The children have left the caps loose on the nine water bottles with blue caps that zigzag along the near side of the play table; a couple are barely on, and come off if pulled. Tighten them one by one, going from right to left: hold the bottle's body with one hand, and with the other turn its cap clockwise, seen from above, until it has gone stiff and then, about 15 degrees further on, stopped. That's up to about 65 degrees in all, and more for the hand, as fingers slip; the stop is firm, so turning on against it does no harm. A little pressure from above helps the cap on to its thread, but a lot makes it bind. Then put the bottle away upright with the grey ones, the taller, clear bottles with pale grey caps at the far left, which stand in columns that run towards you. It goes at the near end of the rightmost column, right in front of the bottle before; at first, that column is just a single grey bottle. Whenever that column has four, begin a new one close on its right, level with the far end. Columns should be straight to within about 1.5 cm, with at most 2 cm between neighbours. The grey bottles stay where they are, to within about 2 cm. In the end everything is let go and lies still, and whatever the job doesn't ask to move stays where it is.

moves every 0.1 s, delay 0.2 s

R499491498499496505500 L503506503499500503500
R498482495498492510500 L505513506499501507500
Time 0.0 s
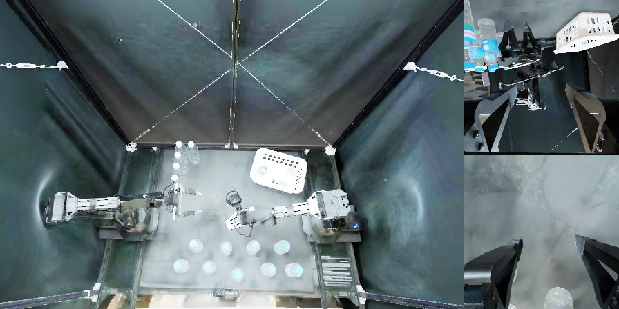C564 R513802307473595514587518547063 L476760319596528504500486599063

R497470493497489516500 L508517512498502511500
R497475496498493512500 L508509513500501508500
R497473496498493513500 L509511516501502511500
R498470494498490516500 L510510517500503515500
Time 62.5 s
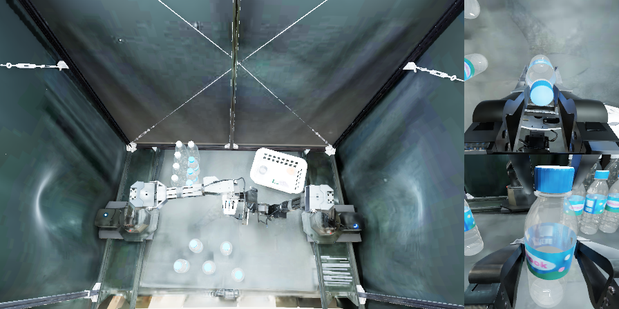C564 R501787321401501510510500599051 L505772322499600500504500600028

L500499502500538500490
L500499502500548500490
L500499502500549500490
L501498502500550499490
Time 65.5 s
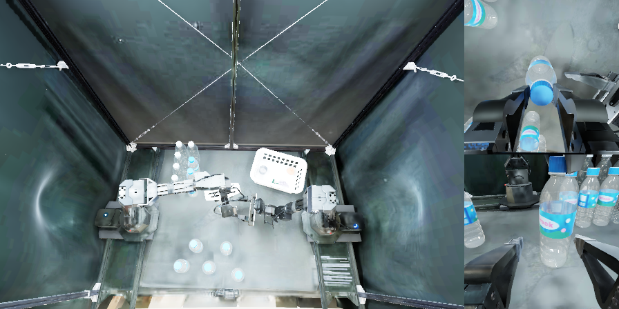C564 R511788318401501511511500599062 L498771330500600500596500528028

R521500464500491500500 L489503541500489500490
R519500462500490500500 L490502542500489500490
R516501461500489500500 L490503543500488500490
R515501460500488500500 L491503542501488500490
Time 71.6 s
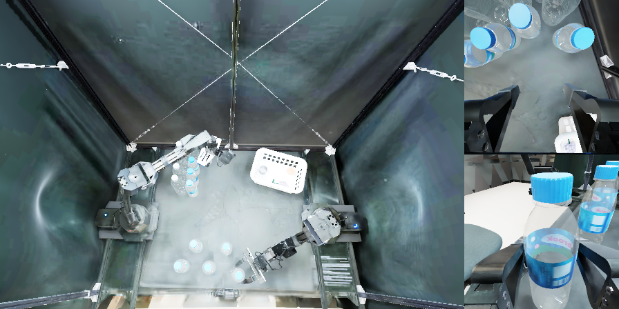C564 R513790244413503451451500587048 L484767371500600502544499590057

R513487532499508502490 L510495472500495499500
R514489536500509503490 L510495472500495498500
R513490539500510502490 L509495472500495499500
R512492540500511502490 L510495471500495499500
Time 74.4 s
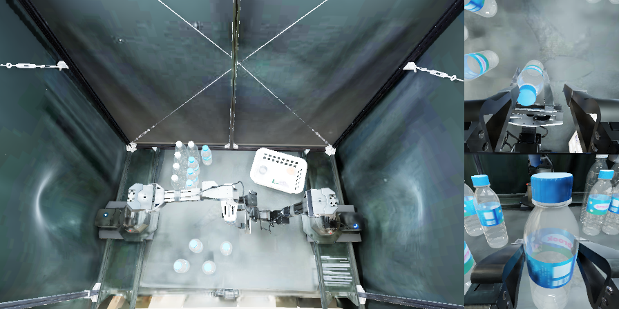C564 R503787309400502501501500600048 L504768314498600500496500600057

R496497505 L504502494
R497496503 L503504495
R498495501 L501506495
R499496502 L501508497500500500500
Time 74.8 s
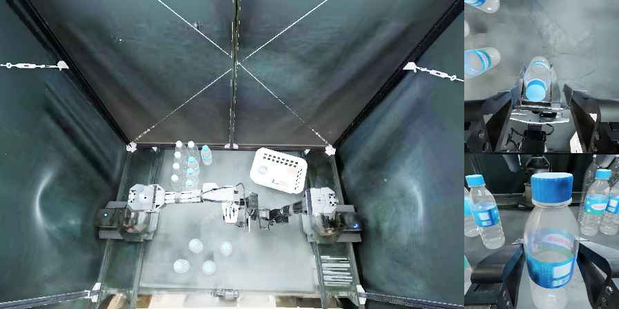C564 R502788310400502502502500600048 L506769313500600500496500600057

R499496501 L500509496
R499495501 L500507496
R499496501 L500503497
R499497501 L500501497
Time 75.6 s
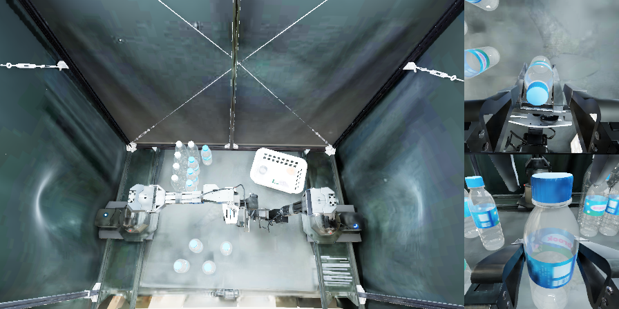C564 R501787310400502502502500600048 L506771312500600500495500600057

hold
hold
hold
hold
hold
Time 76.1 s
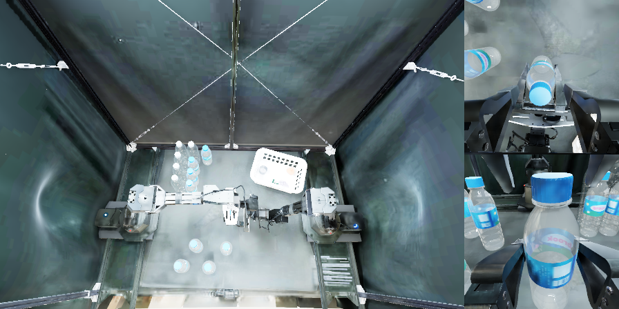C564 R501787310400502502502500600048 L506771311500600500496500600057

L501499500500500500490
L503500499500500501490
L504499499500500500462
L504496499500500499467
L503495499500500499481
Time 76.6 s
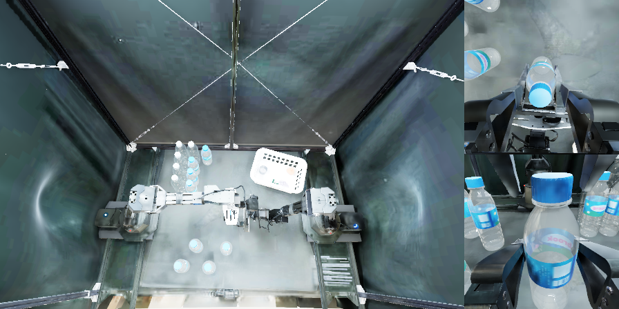C564 R501787310400502502502500600048 L506773311498600500496500600035

L503496499500500499488
L503497500500500499488
L504497500500500498488
L503497501500519498490
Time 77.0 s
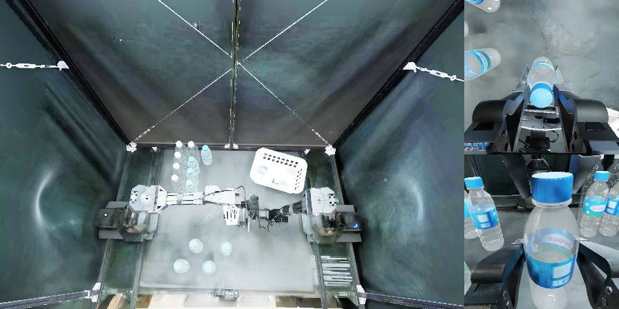C564 R501787311400502502502500600048 L506772311498600500495500600028

L503497501500538499490
L503497501500548499490
L503497501499550499490
L503497499499551499490
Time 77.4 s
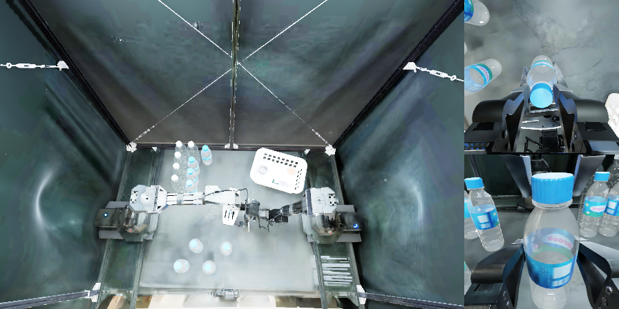C564 R501787311400502502502500600048 L507772312498600500533500594028

L503497499499551498490
L503497499499552498490
L502498499499552498490
L501497499500533499490
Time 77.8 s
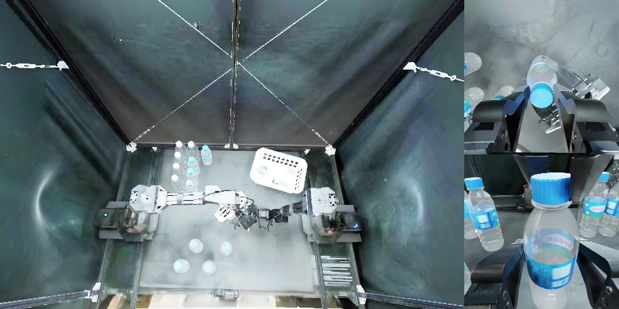C564 R501787311400501502502500600049 L508772312499600500583501556028

R501501499500500500482 L498497498500515500490
R501501499500500500518 L497496498500505500490
R501501499500500500518 L497497498500503500490
R501503500499500499514 L497496498
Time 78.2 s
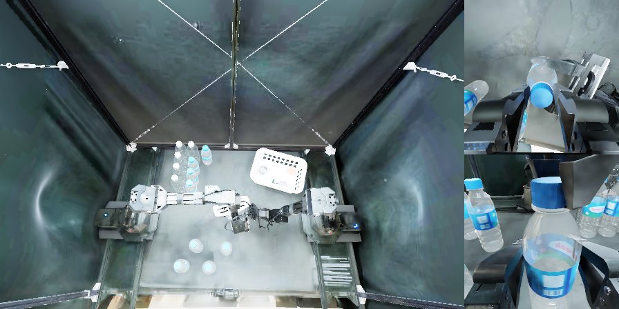C564 R501786311400501502502500600049 L509773312500600501595500531028

R501505500 L498496498
R501505500 L498495500
R501504500 L499495500
R501503500 L499495500
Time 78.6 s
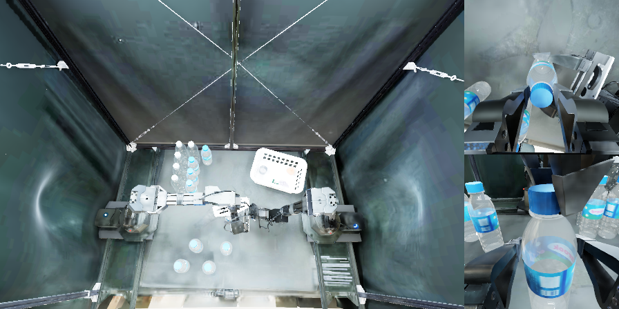C564 R501786311400500502502500600062 L509773311499600501596501529028

R501503500 L500495500
R500502500 L500497500
R500502499
R501502500
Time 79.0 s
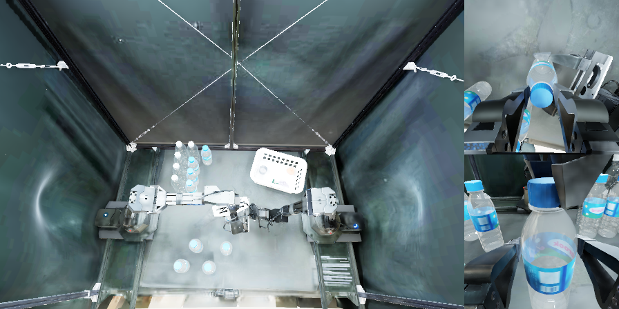C564 R501786311400501502502500600062 L509772311499600501596501529028

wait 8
R503501502500501500500 L496500502
R506502505500502500500 L492500503500499500490
R511502508501503500500 L484501508500497500490
R515502510501504500500 L478502513500495501490
R517500508501503501500 L474501521499493501490
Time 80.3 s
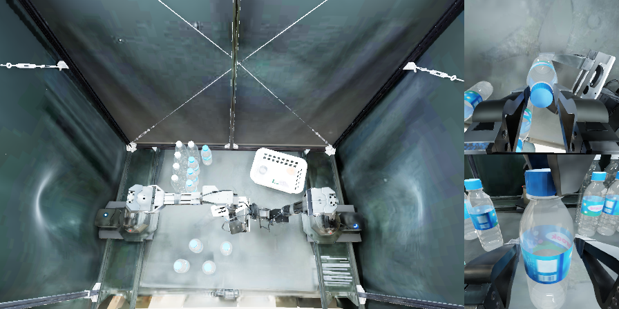C564 R503787311400501504504501600062 L506771311500600501596500529028

R517498506501503501500 L472502527499492501490
R515497500501501501500 L473504533500491501490
R513497494501499501500 L474504535500490500490
R511497487501497501500 L477505537500490501490
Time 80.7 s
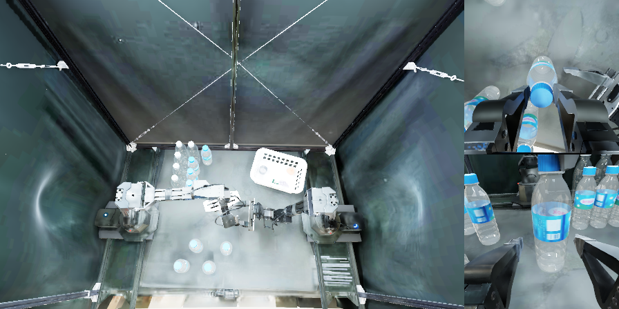C564 R509789313400502507507501600062 L497771319500600500593500537028

R510498481501495501500 L480504539500490501490
R508498475501493501500 L482505539499490501490
R506498473501493501500 L483506539499489501490
R505499471501492501500 L484506540499489501490
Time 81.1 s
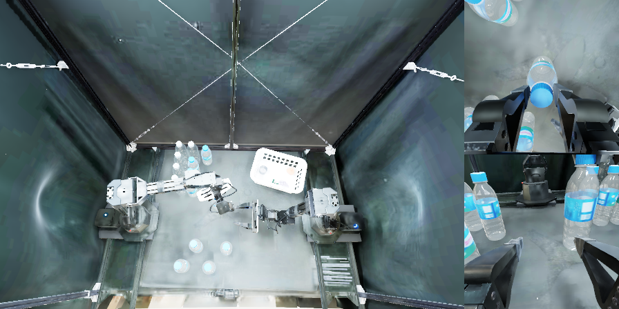C564 R512789309400502503503501600062 L490770332501600500588499547028

R505500468501491501500 L484506540499489502490
R504501468501491501500 L485506539499490502490
R503503467501492500500 L485506539499490502490
R503505467501492499500 L486505540499490502490
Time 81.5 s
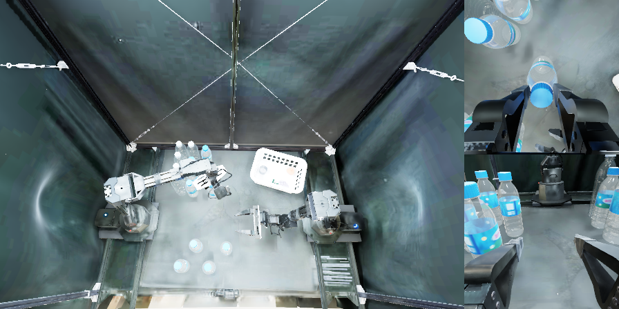C564 R514788299400500493493501600062 L485770346501600499581499559028

R502505467501491499500 L488505541499490501490
R502506471501492499500 L489506541499491501490
R501505474501493500500 L490508541499491502490
R499503478501494500500 L491508540499492502490
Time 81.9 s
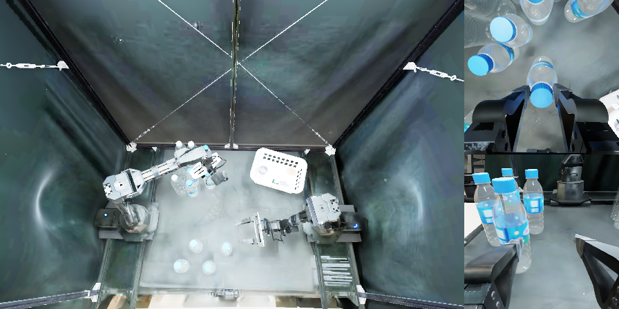C564 R515790288401501484484501599062 L479770359502600499574499567028

R498500481500495501500 L491508537499493502490
R497500488500497501500 L494508526499495502490
R498500489500497501500 L495508522499496502490
R497499490 L497508520499497501490
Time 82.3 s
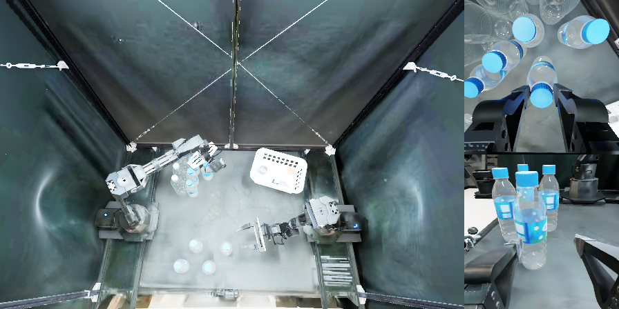C564 R516791282402502478478501598062 L475770371501600499568500574028

R497499492 L498508516
R497499491500497501500 L498511516499498501490
R498499491 L499513514499498501490
R497499493 L500512510
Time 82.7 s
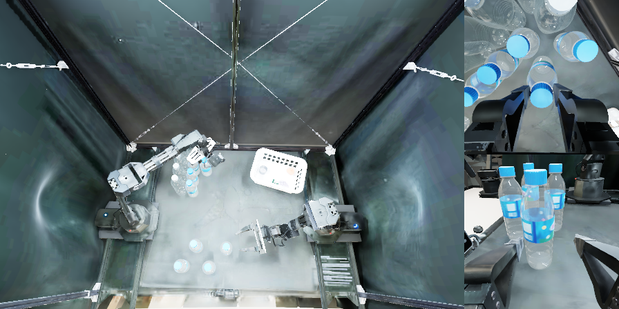C564 R516791280403501476476500597062 L474770375502600499566499575028

R497500491500498501500 L500513509
R497500490500497501500 L500514508
R498499492 L500514506
R498498495 L499516504498499503490
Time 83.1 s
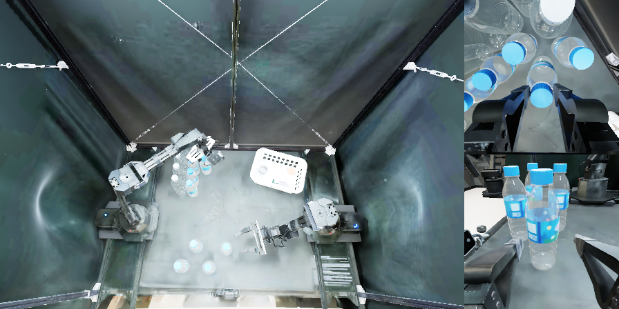C564 R516792278403501474474500597062 L474771377502600500565499576028

R498499496 L499518504498499503490
R498498497 L499519504498499503490
R498498497 L498520503498499502490
R498498497 L497518503498499503490
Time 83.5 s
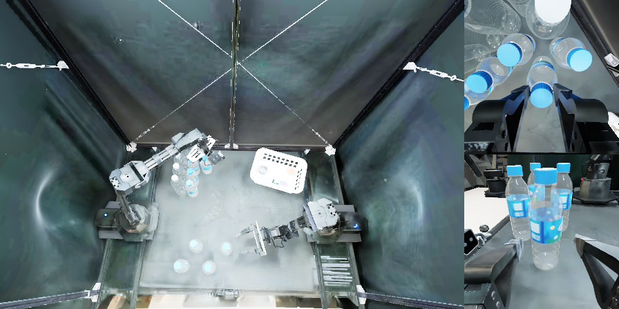C564 R516792278404501473473500596062 L474773378503600500565498576028

R498498497 L497516502498499503490
R499499498 L497513502498499503490
L497513502498499503490
L497513502498499503490
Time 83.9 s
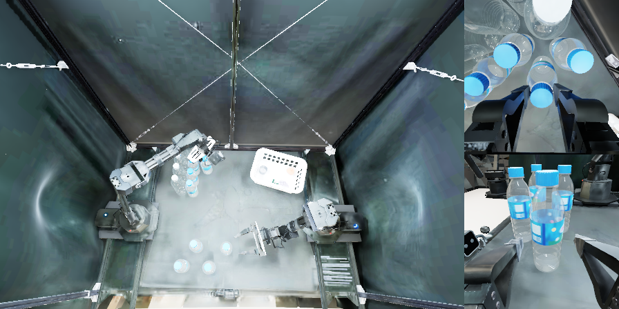C564 R515791277404500473473500596062 L474774378503600500565498576028

L497513502498499503490
L498510502
L499506501
L500502500
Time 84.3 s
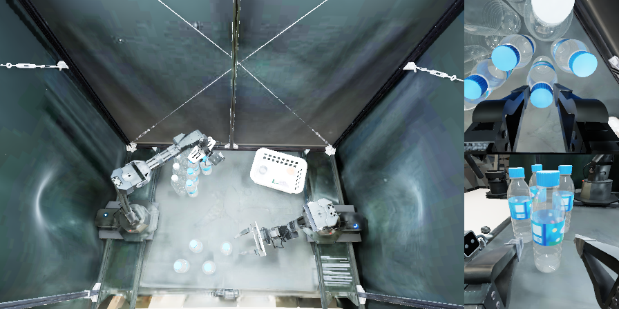C564 R515791277404500473473500596062 L474777379501600499565501576028

hold
hold
hold
R492501499 L500500500500500500520
R485501497 L500501500500500500520
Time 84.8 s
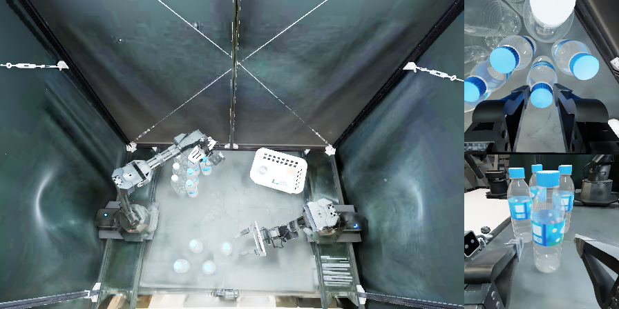C564 R515791277404500473473500596062 L474777379500600498565501576028

R475500494 L500501499500500500513
R468500492
R468500492 L499494499
R471499493 L500487499
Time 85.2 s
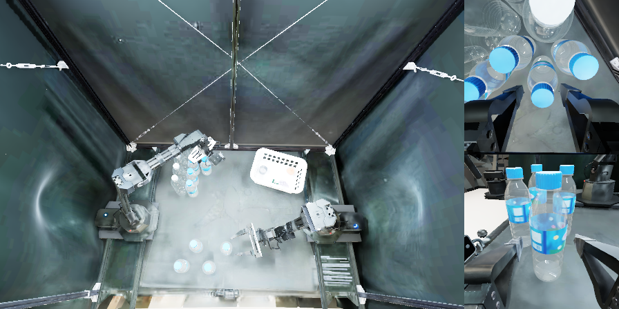C564 R508791275404501473473500596062 L474777379500600499565501576047

R478498494 L501480498
R483499495 L503473497501499499500
R490499497 L505472492501497498500
R494498498 L506471488501496498500
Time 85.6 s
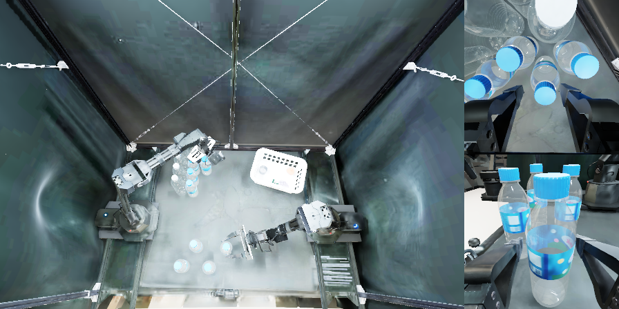C564 R499792273404501473473500596062 L473774378498600497564503577047

R497498498 L508475481501496498500
R498497499 L509480477502495498500
R500497499500500500466 L509485474502494498511
R500497499500500500466 L508491473501494498511
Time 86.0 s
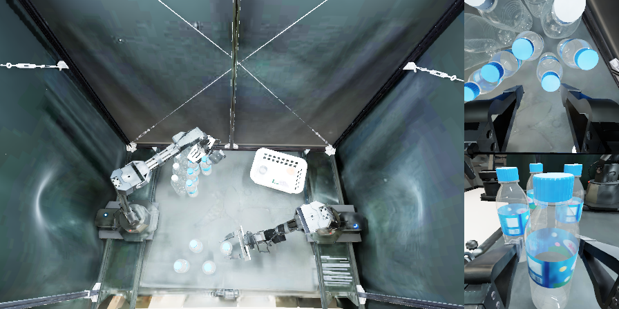C564 R498792272404501473473500596062 L474767374499600497557503582047

R500497500500500501478 L506495473501494499506
R500497500500500501480 L507496472501494499500
R501491500500500501480 L507496472501494499500
R500485500500500501480 L506497472501494499500
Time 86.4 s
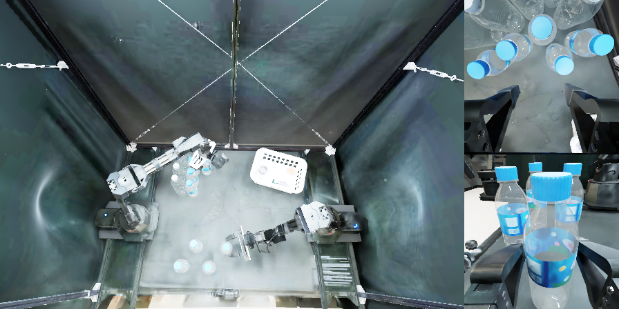C564 R498792272404501473473500596049 L476766365500600498549502587057

R499482504 L506497473501494500500
R498480508500502502490 L506498473500494500500
R495483518500504502490 L506497473500494499500
R492485527500506502490 L505497473500493499500
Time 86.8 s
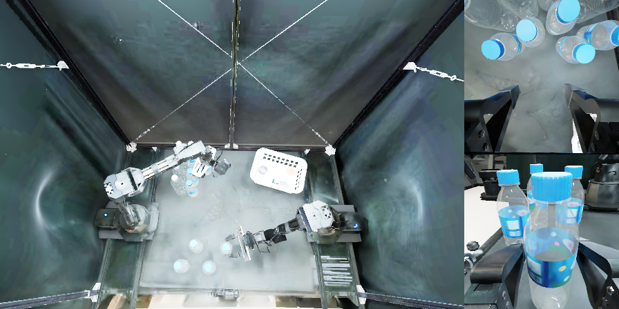C564 R498790272404503472472500596049 L478766357499600499541501591057

R488488536500507502490 L505497473501493499500
R486489541500509502490 L506498472500494499500
R484488543500509503490 L506498472500494500500
R483488543499509503490 L506498472500494500500
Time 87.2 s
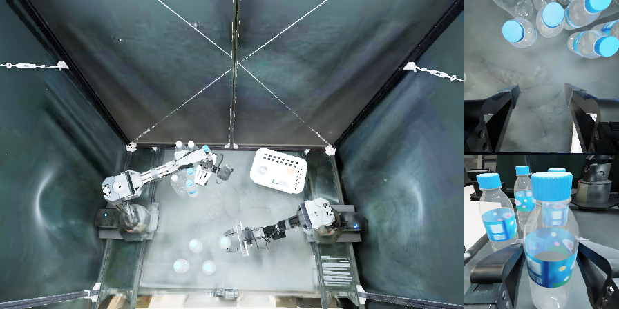C564 R495789281402504479479500598049 L480765348499600499531501595057

R483490545500510503490 L505498472500493500500
R483493544500510502490 L505498472500493499500
R484496542500510502490 L505498473501494499500
R485496541500509502490 L506498473501494499500
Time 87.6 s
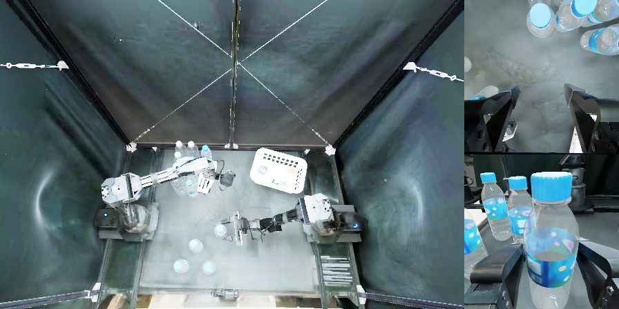C564 R490787295401502490490500599049 L482765339499600499521501598057

R487496536500508502490 L505498473500494499500
R488495532501507501490 L505497473500494499500
R490495526501505501490 L505498474501493500500
R492494521501504502490 L505498473501494499500
